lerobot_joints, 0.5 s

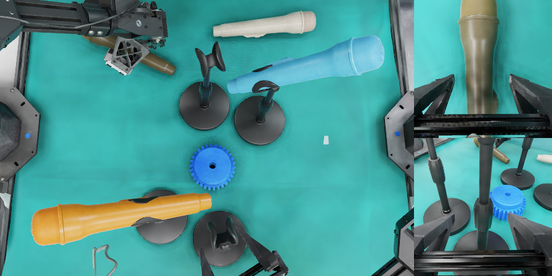R joints 47 47 -20 -68 96 120, -217 -18 120, 82 49 -28, 52 -86 2, 69. L joints 23 25 17 25 72 -144, 209 202 25, 24 49 -84, 90 -43 0, 70. Camera -161 5 798, 20 1 -98, 1 -100 -1
{"right_j1.pos": 46.6, "right_j2.pos": 47.2, "right_j3.pos": -20.1, "right_j4.pos": -67.8, "right_j5.pos": 96.1, "right_j6.pos": 120.3, "right_grip.pos": 99, "left_j1.pos": 23.5, "left_j2.pos": 25.5, "left_j3.pos": 16.7, "left_j4.pos": 25.4, "left_j5.pos": 72.4, "left_j6.pos": -143.7, "left_grip.pos": 99}

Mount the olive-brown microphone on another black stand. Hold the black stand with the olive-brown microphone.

{"right_j1.pos": 46.5, "right_j2.pos": 45.7, "right_j3.pos": -18.9, "right_j4.pos": -67.8, "right_j5.pos": 95.7, "right_j6.pos": 121.1, "right_grip.pos": 100, "left_j1.pos": 23.7, "left_j2.pos": 25.7, "left_j3.pos": 17.5, "left_j4.pos": 25.6, "left_j5.pos": 72.3, "left_j6.pos": -144.4, "left_grip.pos": 100}
